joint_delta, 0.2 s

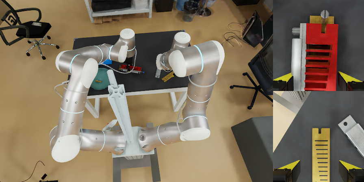R joints 77 -55 -75 131 14 53 -126, 510 -361 62, 0 0 -100, 85 53 1, 63. L joints -44 -78 44 79 -2 39 -97, 606 -25 35, 0 1 -100, 96 -27 0, 64. Camera -173 -29 1036, 48 -3 -88, -9 -100 -2

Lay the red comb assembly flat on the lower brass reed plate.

R500499500500500500500501 L502503501502501500503459
